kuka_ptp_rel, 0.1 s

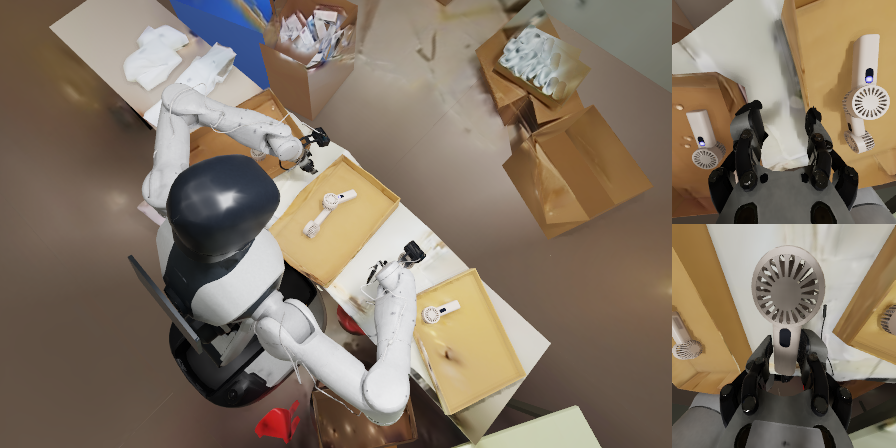R joints 68 -21 -79 -121 34 31 36, 368 -318 118, 28 14 -95, -4 -99 -15, 36. L joints -5 -39 11 -111 -13 45 -48, 432 175 113, 31 -11 -94, -19 -98 6, 55. Camera 72 -350 1423, 20 21 -96, 73 -68 0

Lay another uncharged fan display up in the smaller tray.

R: PTP_REL {A1 1.93, A2 0.75, A3 -2.06, A4 1.52, A5 -1.04, A6 -0.87, A7 1.26}
R: GRIP(17.2)
L: PTP_REL {A1 0.08, A2 -2.02, A3 -0.42, A4 1.47, A5 -0.76, A6 0.30, A7 -0.57}
L: GRIP(55.7)
